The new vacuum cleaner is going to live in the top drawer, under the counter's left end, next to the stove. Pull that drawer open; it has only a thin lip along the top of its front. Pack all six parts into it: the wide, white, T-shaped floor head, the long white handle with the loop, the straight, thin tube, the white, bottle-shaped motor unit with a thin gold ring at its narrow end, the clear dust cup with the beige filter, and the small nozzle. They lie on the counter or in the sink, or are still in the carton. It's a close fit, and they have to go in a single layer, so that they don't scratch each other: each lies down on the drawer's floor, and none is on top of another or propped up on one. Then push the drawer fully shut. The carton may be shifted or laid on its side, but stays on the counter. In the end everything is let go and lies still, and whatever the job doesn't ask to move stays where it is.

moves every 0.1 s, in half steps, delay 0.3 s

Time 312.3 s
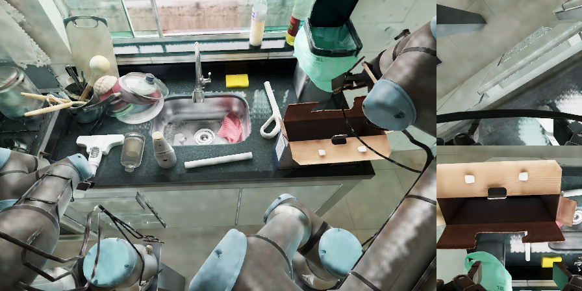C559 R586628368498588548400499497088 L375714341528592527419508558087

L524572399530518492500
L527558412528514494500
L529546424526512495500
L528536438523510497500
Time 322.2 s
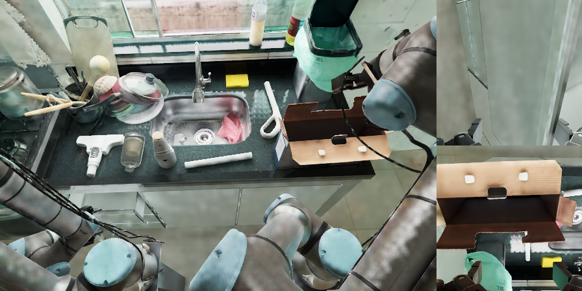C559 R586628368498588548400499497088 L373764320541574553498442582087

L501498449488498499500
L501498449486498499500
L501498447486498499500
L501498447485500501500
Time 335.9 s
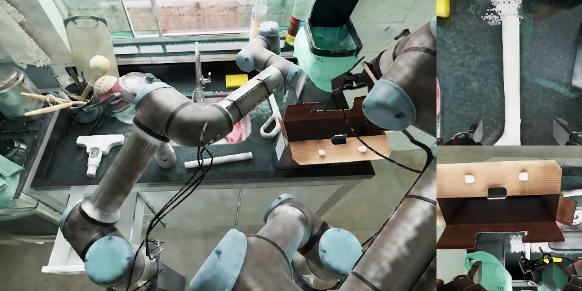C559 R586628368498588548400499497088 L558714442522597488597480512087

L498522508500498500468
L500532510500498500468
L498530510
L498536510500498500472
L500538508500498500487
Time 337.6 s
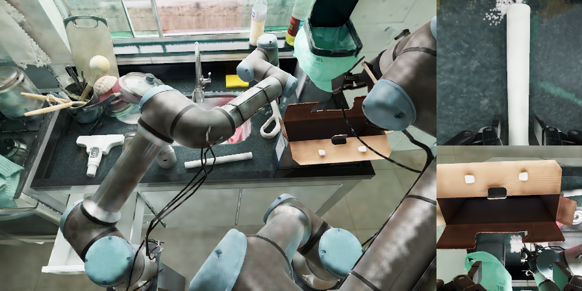C559 R586628368498588548400499497088 L560727443522597488597480513045

hold
L500502500502500500460
L500500500502500500460
L500500500500500500460
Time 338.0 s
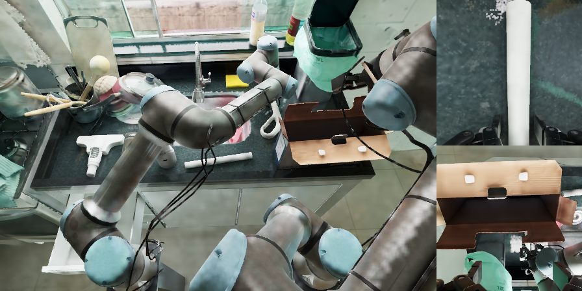C559 R586628368498588548400499497088 L560728443522597488597480513045

hold
L500500500500500500467
L500500500500500500473
L500500500500500500473
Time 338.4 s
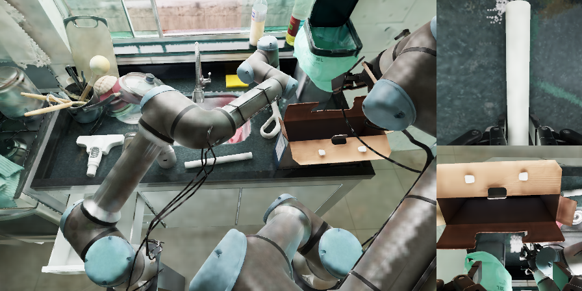C559 R586628368498588548400499497088 L560728443522597489597479513029

L500500500500500500473
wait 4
L500488500
L500476500
L500464500
L500464502
L502454502
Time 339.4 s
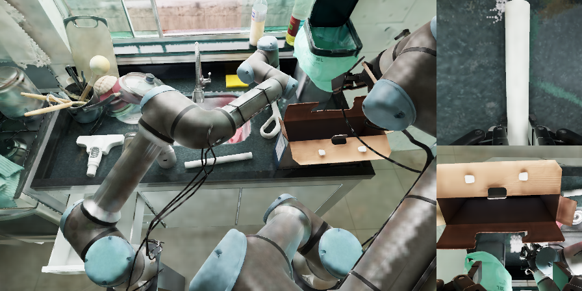C559 R586628368498588548400499497088 L560728443522597489597480513026

L502448502
L502444502
L502446502
L502458502
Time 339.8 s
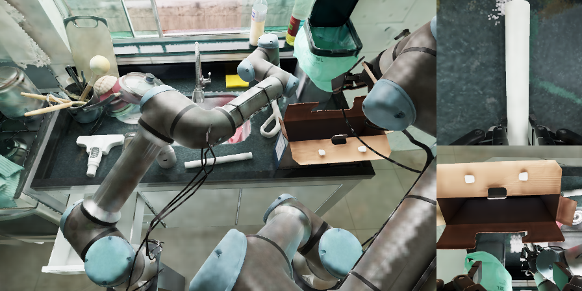C559 R586628368498588548400499497088 L560726442522597488597480513026

L502468502
L502478502
L502482502
L502486502
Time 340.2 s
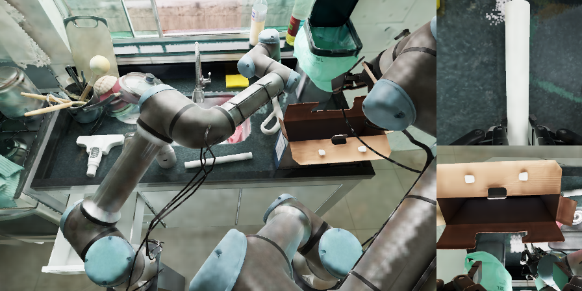C559 R586628368498588548400499497088 L560721442522597488597480513026

L502486502
L502488502
L502492502
L500496502
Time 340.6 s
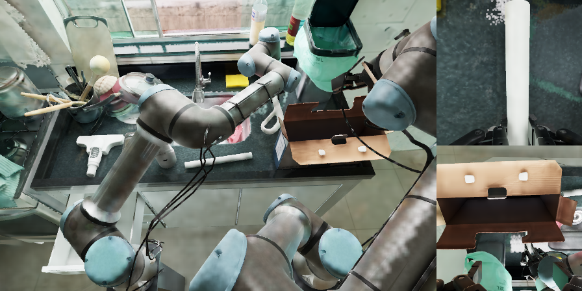C559 R586628368498588548400499497088 L560720442522597488597480513026

hold
hold
hold
hold
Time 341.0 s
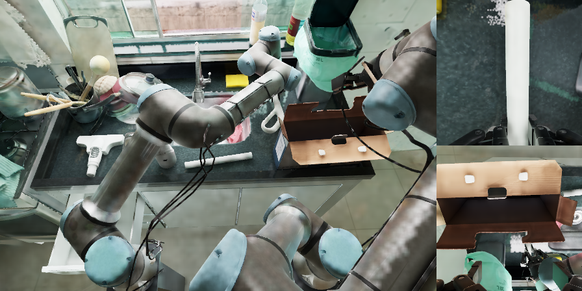C559 R586628368498588548400499497088 L560718443522597489597479513026

L496494499
L485472493500496502490
L466438485499490504490
L440398473498482508490
L413358457498474510490
L384322438497466512490
L356294418497460514490
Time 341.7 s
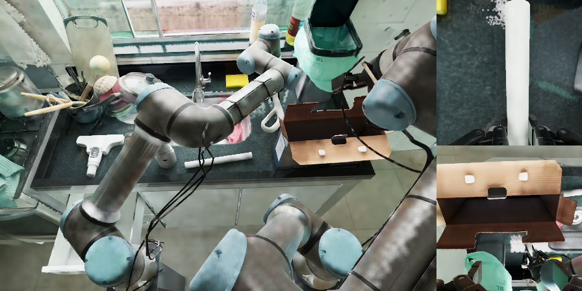C559 R586628368498588548400499497088 L559715442522597489597480514026

L380336429497468512490
L359326412499464512490
L337320391499460514490
L366358408499468512490
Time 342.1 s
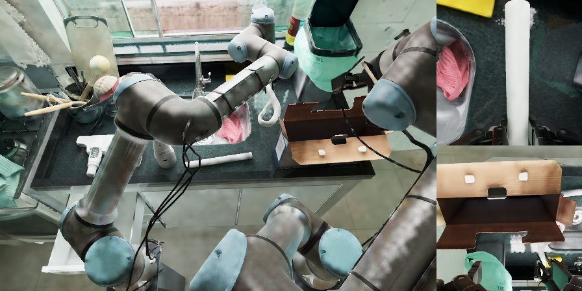C559 R586628368498588548400499497088 L547695436519598491595484526026

L338346385499462514490
L315346362499458514490
L347380385499466512490
L321378361499460512490
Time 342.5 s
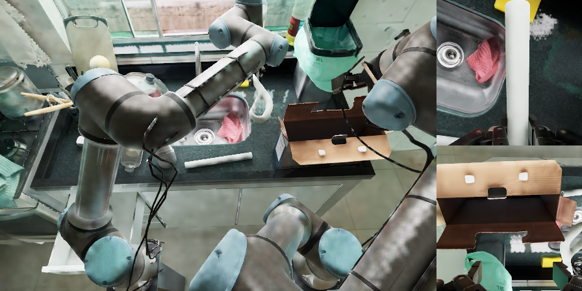C559 R586628368498588548400499497088 L530674425515599493591489540026

L303386343501458513490
L341414372500466510490
L321418351501462513490
L313432341501460513490
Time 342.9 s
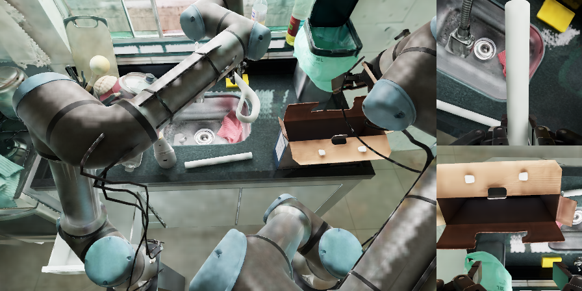C559 R586628368498588548400499497088 L507656408510599495583494556026

L352452372502468511490
L342460362502466511490
L342472360502466511490
L340482357502466511490
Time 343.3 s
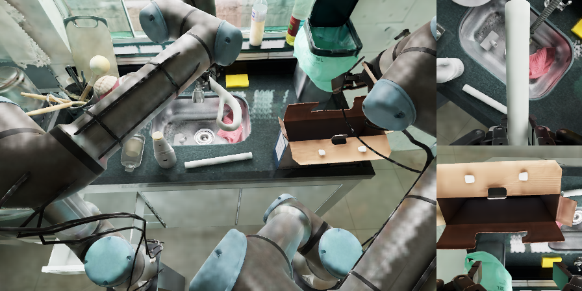C559 R586628368498588548400499497088 L489646392507600497574497567026

L349492363502468511490
L371500384502472509490
L404504412501478506490
L436506443501486504490
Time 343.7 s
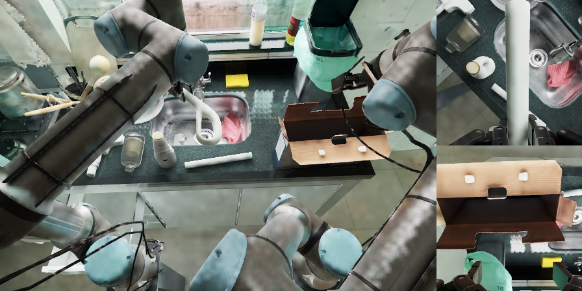C559 R586628368498588548400499497088 L470642376503600499564499576026

L464504468500492502490
L481504484
L490504492
L495504497
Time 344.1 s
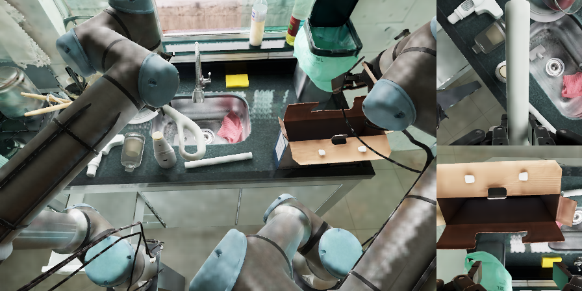C559 R586628368498588548400499497088 L458642364501600500557500582026

L497502497
hold
hold
hold
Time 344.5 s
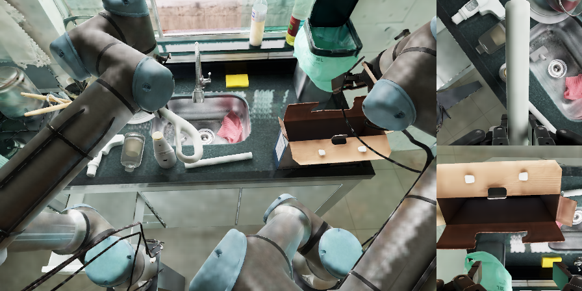C559 R586628368498588548400499497088 L456642363500600500556500583026

hold
L493504503500498500490
L474516509502490500490
L440534514502478502490
L399556521502464502490
L352580521501450504490
L311602514501436504490
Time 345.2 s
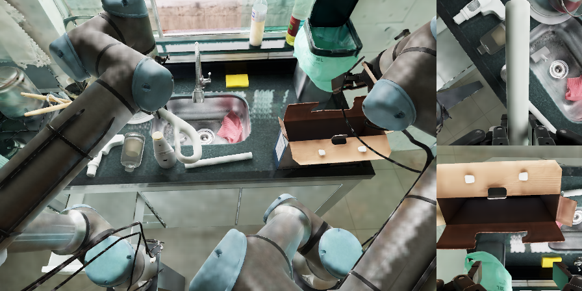C559 R586628368498588548400499497088 L454643363500600499555501584026

L271622498501424506490
L314600491501438504490
L294612470501432506490
L275624441501424506490
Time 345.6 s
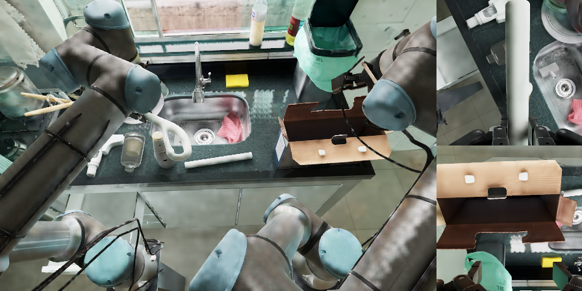C559 R586628368498588548400499497088 L439652365499600499538501593026

L319600447501438504490
L297616415501426506490
L286630382501418506490
L330606398501434506490
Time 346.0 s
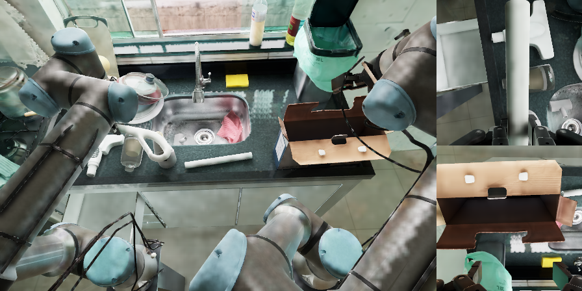C559 R586628368498588548400499497088 L414665362497600499509502600026

L319620363499424506490
L322630331499418506490
L361604358499434506490
L365614328499428506490
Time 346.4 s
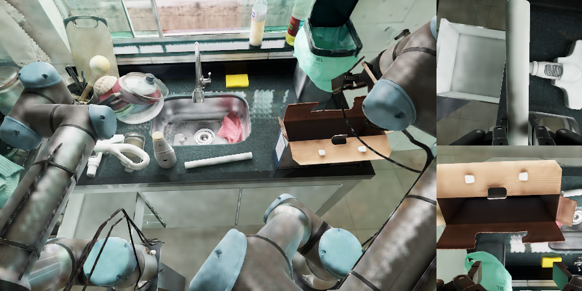C559 R586628368498588548400499497088 L390679351495600498479501598026

L380616306499424506490
L411592344499440504490
L421598323497436505490
L437596319497436505490
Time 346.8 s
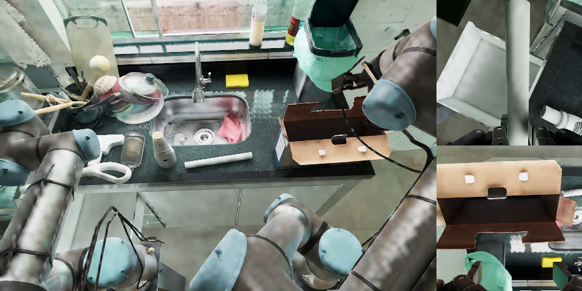C559 R586628368498588548400499497088 L371693333494600495451501587026

L451598311497434505490
L466592317497438503490
L481578342497446503490
L491556381499460504490
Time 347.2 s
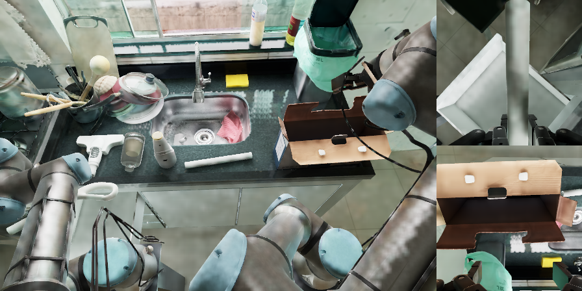C559 R586628368498588548400499497088 L361705312494599492429501570026

L496536423500474502490
L497520456500484502490
L499510477500492502490
L498504489
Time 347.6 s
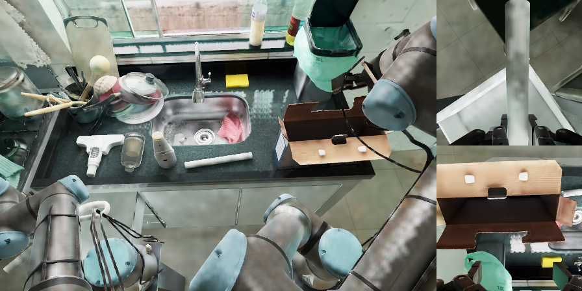C559 R586628368498588548400499497088 L358715292494599490415501552026

L499502496
hold
hold
hold
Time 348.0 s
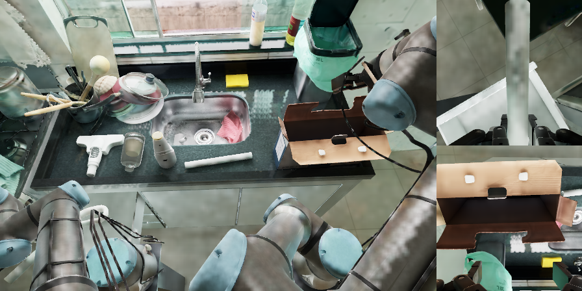C559 R586628368498588548400499497088 L358717288494599489412500548026

hold
L499508506500498500490
L498532520498490500490
L498568536496478499490
L504606550494466499490
L511638555490454500490
L522656552489448502490
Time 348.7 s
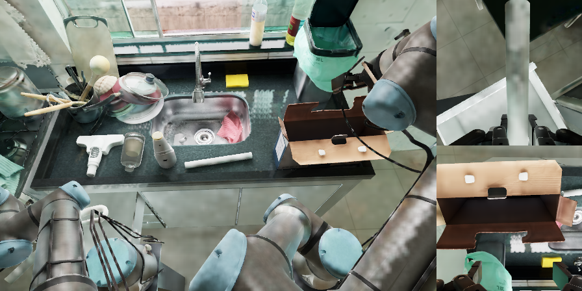C559 R586628368498588548400499497088 L357718289494599489411500546026

L530660541487446503490
L535644528489452504490
L531612517491462504490
L523574509493474503490
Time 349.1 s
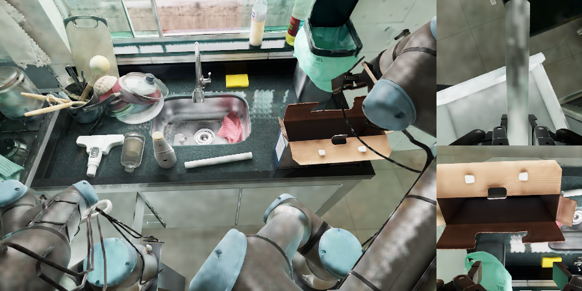C559 R586628368498588548400499497088 L358733295496599485405501530026

L516544503496486501490
L508524502498492502490
L504512501
L502506500
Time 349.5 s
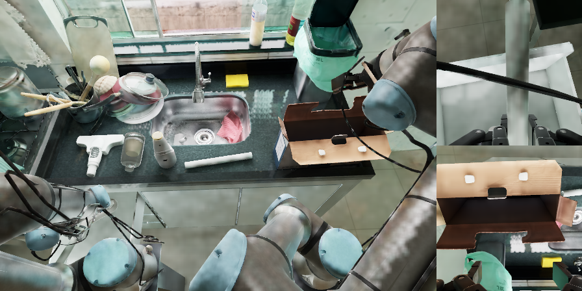C559 R586628368498588548400499497088 L361747298498598481401500514026

hold
hold
hold
hold
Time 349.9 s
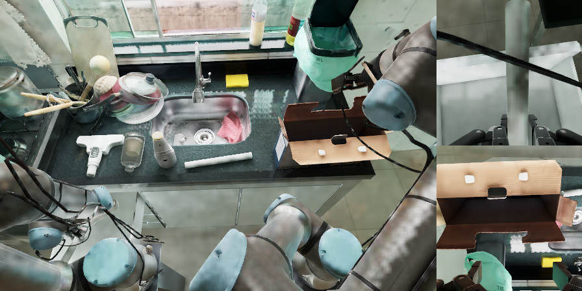C559 R586628368498588548400499497088 L362749298497598480401500511026

L507506508
L513512515500496498490
L519518525
L521520527502494498490
L522522529502492500490
L522522531502492500490
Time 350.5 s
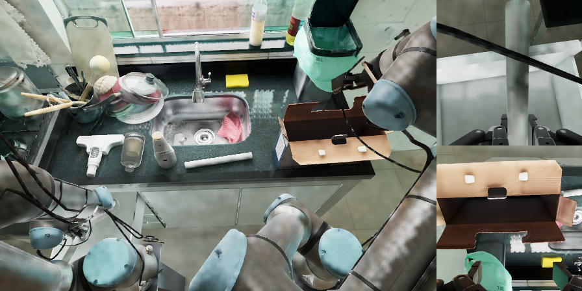C559 R586628368498588548400499497088 L363750299498598480401500511026

L524524532502492500490
L525524534502492500490
L519518527502494498490
L521520527502494498490
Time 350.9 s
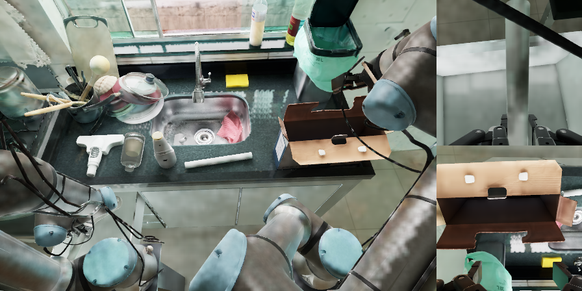C559 R586628368498588548400499497088 L365753302498598480400500508026

L521520527502494498490
L522522531502492500490
L523524534502492500490
L519518527502494500490
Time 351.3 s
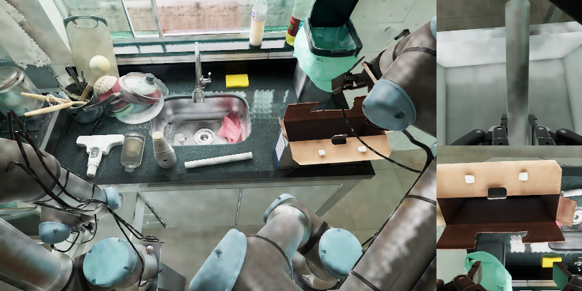C559 R586628368498588548400499497088 L368755306499598481400500505026

L518518529502494500490
L520520529502494498490
L521522533502492498490
L523524536502492498490
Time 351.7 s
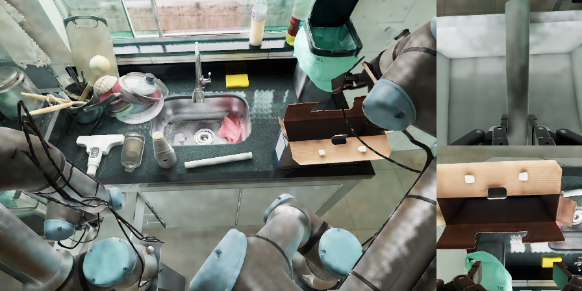C559 R586628368498588548400499497088 L370758309499598481400500502026

L518518529502494500490
L518520529506494501490
L518520530510494502490
L520522533514494503490
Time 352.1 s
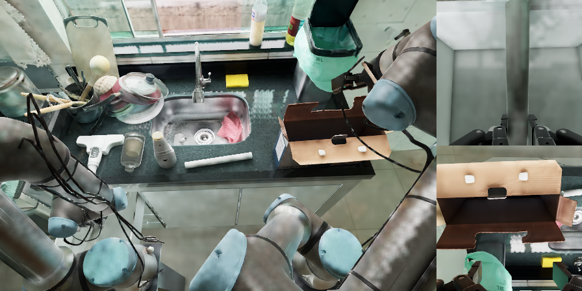C559 R586628368498588548400499497088 L373761312500598482400500499026

L523524534516492501490
L519518527514494501490
L519520527514494501490
L518520529516494503490
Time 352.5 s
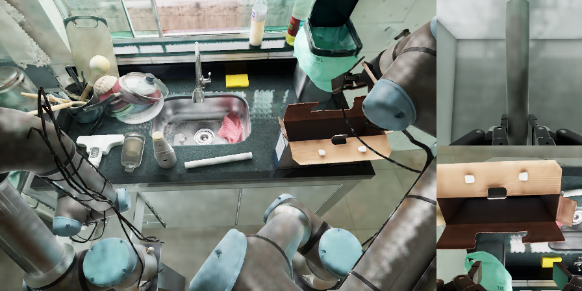C559 R586628368498588548400499497088 L375763316500599485400499497026

L520522531518494504490
L523524534518494504490
L519518527514494503490
L518520529514494501490
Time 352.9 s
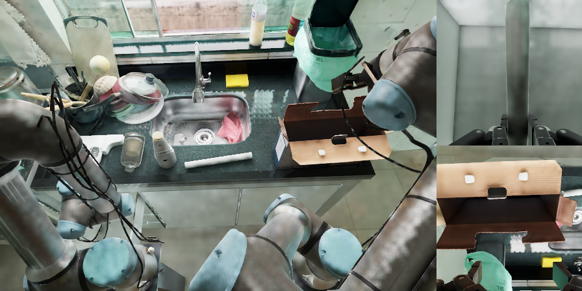C559 R586628368498588548400499497088 L377766319499600492400499494026

L518520529516494501490
L520522531518494502490
L521524533520494504490
L517518526516494503490
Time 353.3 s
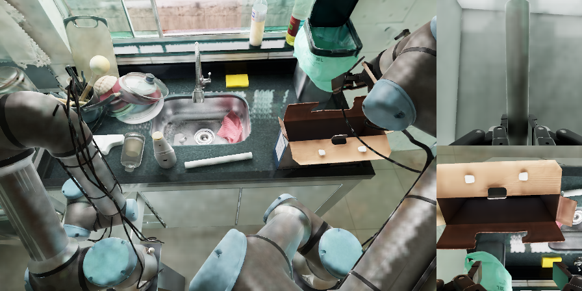C559 R586628368498588548400499497088 L379768323498600498400498491026

L517522526514494503490
L515524526513494505490
L515530526513496505490
L514532528515496507490
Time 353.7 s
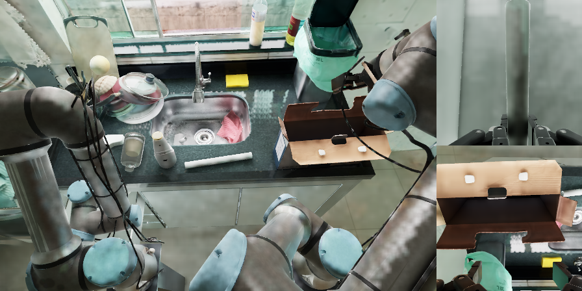C559 R586628368498588548400499497088 L382771327497600505401497489026

L511538525510496508490
L508542520506498510490
L502544517504498509490
L501542515502500509490
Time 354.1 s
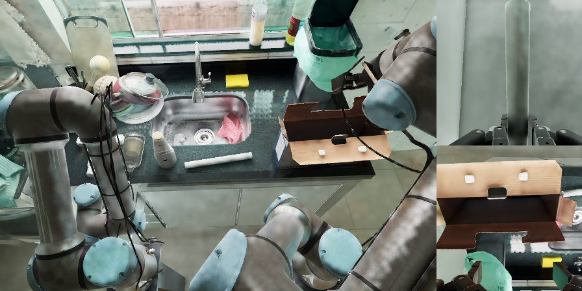C559 R586628368498588548400499497088 L384774330494599511401496486026

L499538512500500508490
L498534508501500506490
L499528506
L499524504
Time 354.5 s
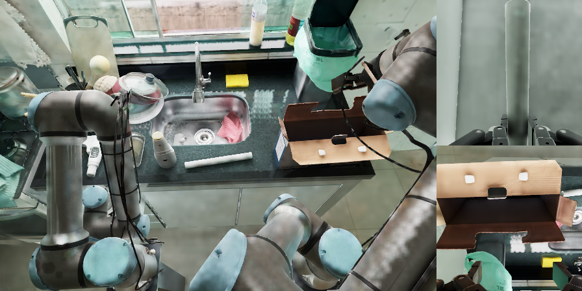C559 R586628368498588548400499497088 L384779332490599512401492485026

L499516504
L499510504
L500506502500500502514
L500504502500500500513
